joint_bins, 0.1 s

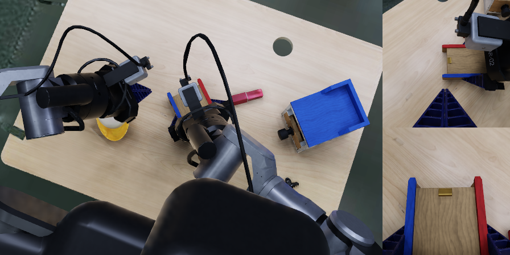R joints -39 -9 68 -69 -11 43 -56, 345 102 32, 42 41 -81, 71 -70 1, 88. L joints -18 77 -56 -115 38 15 70, 323 201 153, 46 -50 -73, -70 -71 5, 3. Camera 118 24 1226, 15 6 -99, 35 -94 0

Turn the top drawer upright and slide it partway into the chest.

128 121 124 119 113 126 127 115 126 129 122 131 141 116 126 58
